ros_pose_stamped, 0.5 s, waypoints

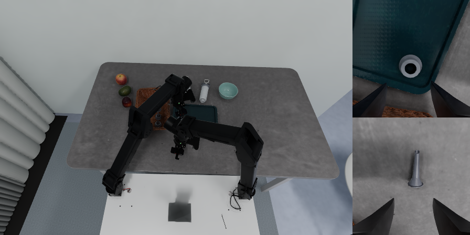R 199 22 67, 3 17 -98, -99 17 -1, 42. L 403 9 86, 3 -11 -99, -96 -28 0, 47. Camera -185 22 953, 54 0 -84, 2 -100 1
right_pose: {position: {x: 0.1990, y: 0.0222, z: 0.0675}, orientation: {x: -0.643, y: 0.760, z: 0.054, w: 0.069}}
right_gripper: {position: 0.0418}
left_pose: {position: {x: 0.4032, y: 0.0089, z: 0.0858}, orientation: {x: 0.798, y: -0.600, z: 0.048, w: 0.035}}
left_gripper: {position: 0.0467}

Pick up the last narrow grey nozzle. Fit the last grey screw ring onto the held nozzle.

right_pose: {position: {x: 0.1956, y: 0.0185, z: 0.0655}, orientation: {x: -0.642, y: 0.763, z: 0.052, w: 0.058}}
right_gripper: {position: 0.0416}
left_pose: {position: {x: 0.4034, y: 0.0083, z: 0.0776}, orientation: {x: 0.792, y: -0.607, z: 0.047, w: 0.035}}
left_gripper: {position: 0.0479}
